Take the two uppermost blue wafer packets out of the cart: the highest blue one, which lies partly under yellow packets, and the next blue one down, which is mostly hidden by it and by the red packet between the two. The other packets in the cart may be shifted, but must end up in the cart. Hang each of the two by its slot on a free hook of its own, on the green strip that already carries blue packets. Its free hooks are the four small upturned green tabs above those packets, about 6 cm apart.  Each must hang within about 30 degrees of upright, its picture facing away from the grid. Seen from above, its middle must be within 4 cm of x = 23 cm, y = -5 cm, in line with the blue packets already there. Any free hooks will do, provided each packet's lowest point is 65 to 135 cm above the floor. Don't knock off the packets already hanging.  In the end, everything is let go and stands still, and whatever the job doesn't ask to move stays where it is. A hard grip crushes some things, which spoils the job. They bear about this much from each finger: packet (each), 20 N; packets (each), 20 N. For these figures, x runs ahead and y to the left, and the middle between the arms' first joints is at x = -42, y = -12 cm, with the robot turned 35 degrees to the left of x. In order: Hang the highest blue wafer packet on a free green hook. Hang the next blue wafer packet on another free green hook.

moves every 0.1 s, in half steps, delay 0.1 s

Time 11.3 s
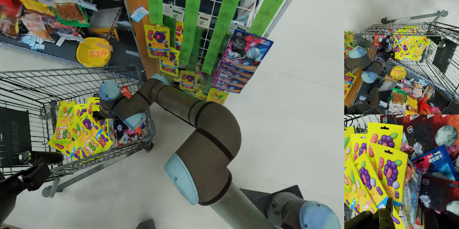C576 R426782309476596488596526513040 L419639251487587547405502470087

R494502499
R494502499500500496500
R496504498
R496504498
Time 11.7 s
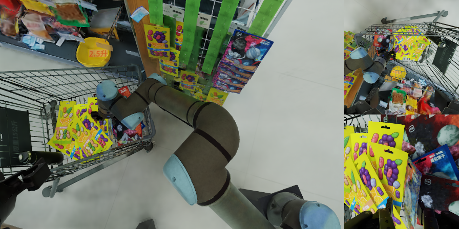C576 R425782309478597487596524513040 L419639251487587547405502470087

R496502498501502498500
R494502499
R494502499
R496502500501500498500
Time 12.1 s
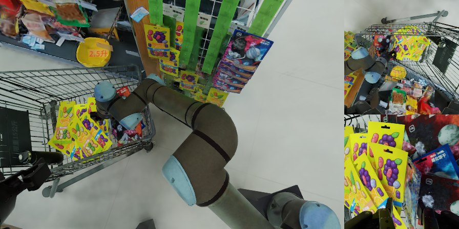C576 R424783309478597488596523512040 L419639251487587547405502470087

R496502498
R496502498500502496500
R496502498
R495502498
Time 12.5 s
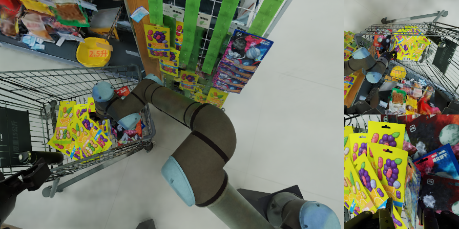C576 R423783309480597488597521512040 L419639251487587547405502470087

R496502498
hold
hold
hold
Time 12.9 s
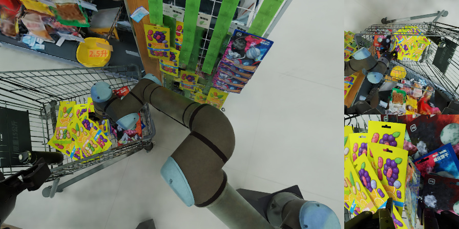C576 R422783309480597488597521512040 L419639251487587547405502470087

hold
R502506501496500505491
R503510503492500512491
R507510503493500510484
R510506502498500505492
R511502500500500500486
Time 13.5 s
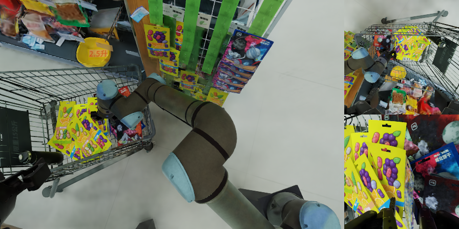C576 R423785309475596485596526511023 L419639251487587547405502470087

R510498502500500500493
R507494503500500500487
R509496504500500500494
R505496502500500500494
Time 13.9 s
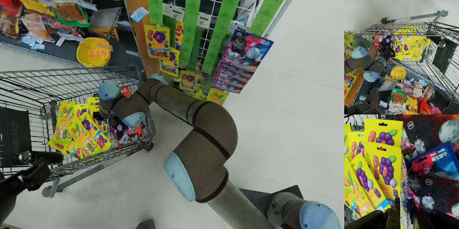C576 R425785309476596485596526511010 L419639251487587547405502470087

R502496501
R501484503
R505474504
R506466505
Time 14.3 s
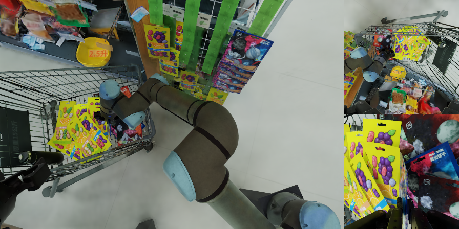C576 R426784309476596485596526511010 L419639251487587547405502470087

R508466506
R506466507
R508468506
R506468505
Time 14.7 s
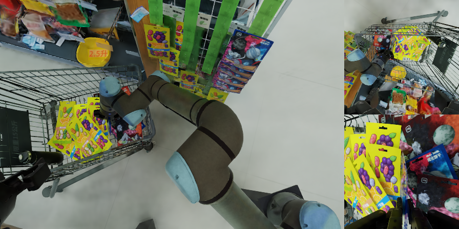C576 R427778310476596485596526511010 L419639251487587547405502470087

R505466504
R503466503
R503466503
R503466503
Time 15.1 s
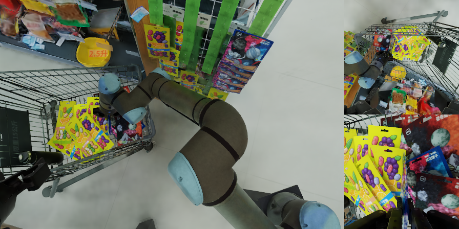C576 R428773311476596485596526511010 L419639251487587547405502470087

R501466503
R502466501
R500466500
R500466500
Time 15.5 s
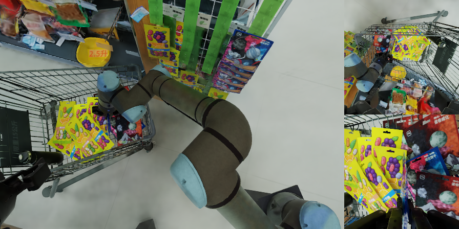C576 R428768311476596485596526511010 L419639251487587547405502470087

R499466502
R499464502
R499464502
R499464502
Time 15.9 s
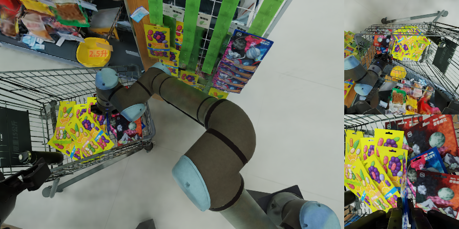C576 R428763311476596484596526511010 L419639251487587547405502470087

R499464502
R499476502
R499486502
R499494502
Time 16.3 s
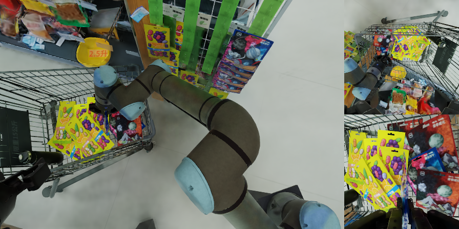C576 R428759311476596484596526511010 L419639251487587547405502470087

R499494502
R499494502
R499496502
hold
hold
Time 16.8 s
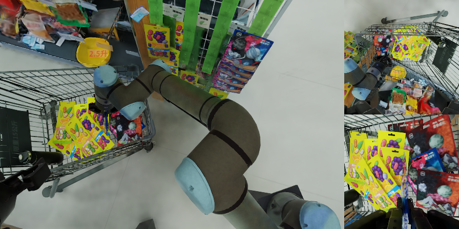C576 R428758311476596485596526511010 L419639251487587547405502470087

hold
R505494502
R525478509497496501500
R553454515495492502500
R581430519492488503500
R606410519490486507500
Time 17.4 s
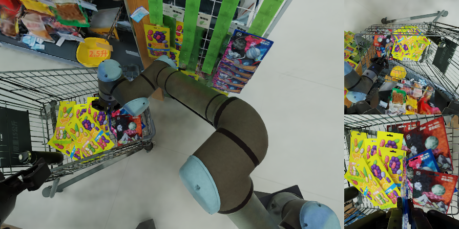C576 R436751313475595481595528514010 L419639251487587547405502470087

R630394514487484510500
R647382504486484511500
R659376492485484515500
R665374475485484519500
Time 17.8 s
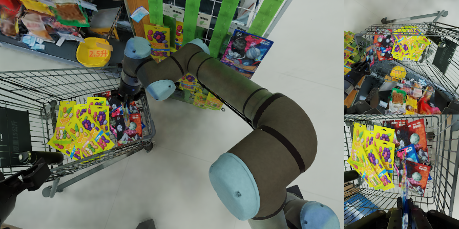C576 R462730315471591470591536521010 L419639251487587547405502470087

R667374459487484525500
R662378441490484528500
R653386428491486531500
R638396417492490532500
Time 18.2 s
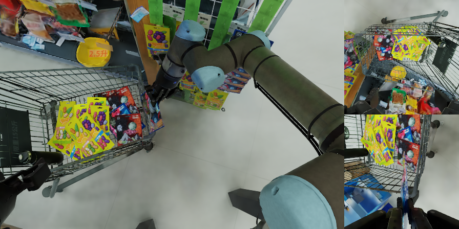C576 R492708305459582460581553526010 L419639251487587547405502470087

R621410412496494533500
R600424409498496534500
R581438411501496533500
R565450418502498529500
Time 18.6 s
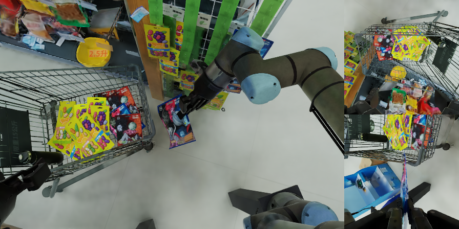C576 R512692289444571457567569528010 L419639251487587547405502470087

R550462428504500526500
R535474441504502521500
R523484458503502517500
R514492473502502510500
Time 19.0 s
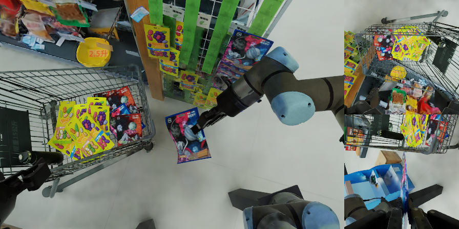C576 R519686277434563459556577529010 L419639251487587547405502470087

R505496489
R500500496
hold
hold
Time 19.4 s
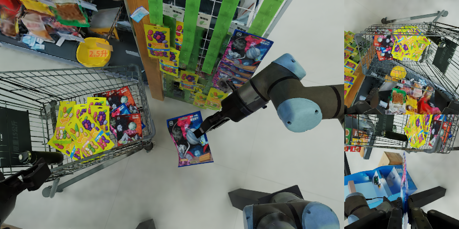C576 R520686276433562460555578529010 L419639251487587547405502470087

hold
R503498503
R509488519501502507500
R519472541505502513500
R531456562508504521500
R544442579512506527500
R557432593515510531500
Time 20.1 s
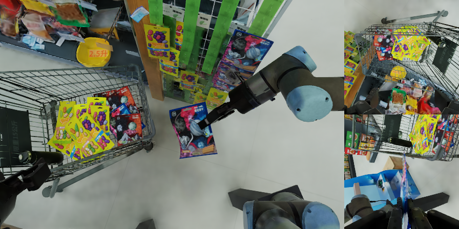C576 R525679286425555464546583532010 L419639251487587547405502470087

R569424605520514533500
R582418611525516533500
R592416612528520535500
R600416609530522531500
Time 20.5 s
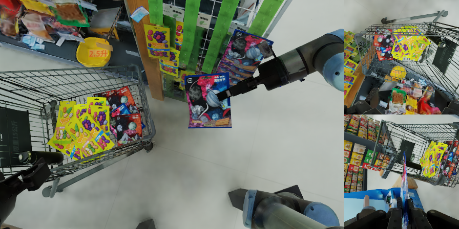C576 R539664305412542479531586541010 L419639251487587547405502470087

R606420602531524529500
R606424591531524523500
R601434578529524519500
R589444562525522513500
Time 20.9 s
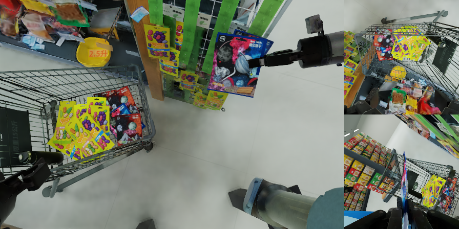C576 R558650322404529501525581553010 L419639251487587547405502470087

R571458547519516511500
R544474529513510506500
R520490513505504502500
R505498502
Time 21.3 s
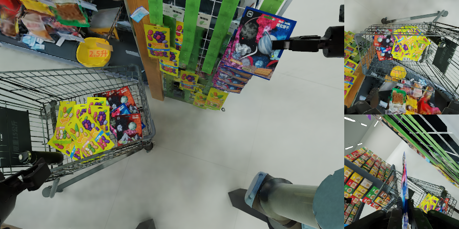C576 R568644329403524511526577558010 L419639251487587547405502470087

hold
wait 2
R502500510
R506500520502498501500
R507502529
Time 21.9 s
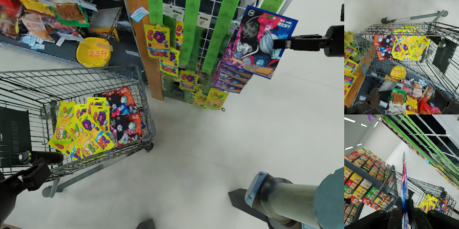C576 R568644330403524511525577559010 L419639251487587547405502470087

R507502529501496503500
R507502527
R509500528503498503500
R507502527503498503500
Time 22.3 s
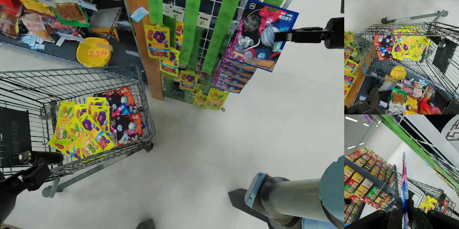C576 R570644335403523509523577560010 L419639251487587547405502470087

R507502529
R506502525
R506500520
R505502518
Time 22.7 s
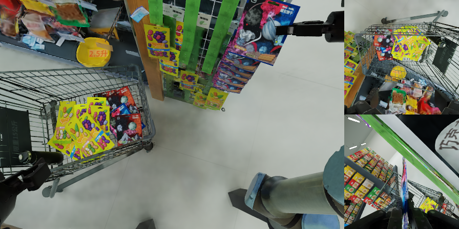C576 R571644340403521509522576561010 L419639251487587547405502470087

R504504520
R503512512
R501518507
R500522500
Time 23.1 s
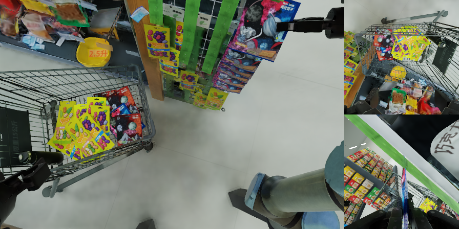C576 R572646342403521509522576561010 L419639251487587547405502470087

R500524500
R500524500
R500524500
R502522505511498496500
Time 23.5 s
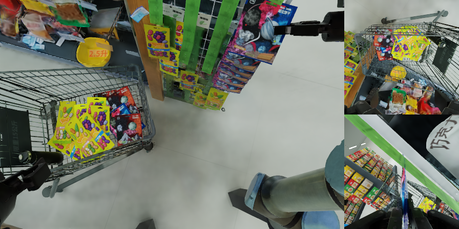C576 R572650342403521509522576561010 L419639251487587547405502470087

R503520508520498494500
R503518508523500493500
R501514507520500494500
R503512508519500491500
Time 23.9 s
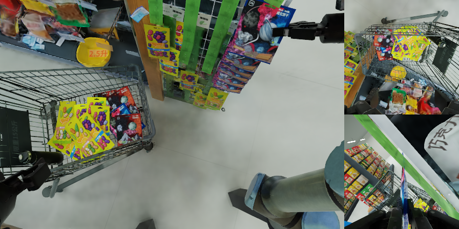C576 R572653344404524511525567570010 L419639251487587547405502470087

R503510508519500491500
R502510505518500493500
R500506504510500498500
R500506504510500498500
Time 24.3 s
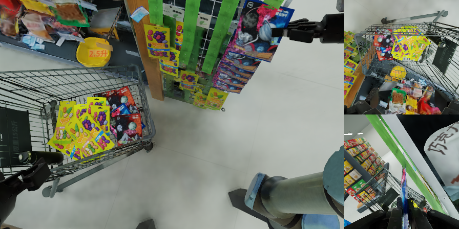C576 R573655345405527513527557577010 L419639251487587547405502470087

R502504505511500496500
R501506507515500496500
R502504505513500495500
R500506504511502496500
